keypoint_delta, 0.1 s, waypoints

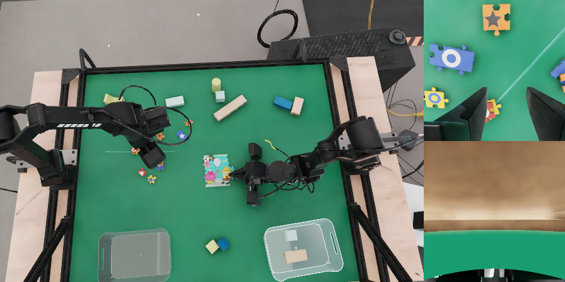R 53 961 182, -90 43 6, -7 0 -100, 0. L -225 936 271, 0 100 0, 62 0 -79, 32. Camera 971, -1 96 29, 100 1 0

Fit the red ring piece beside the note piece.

R502503501503506500503507500 L462510497507501501492501500
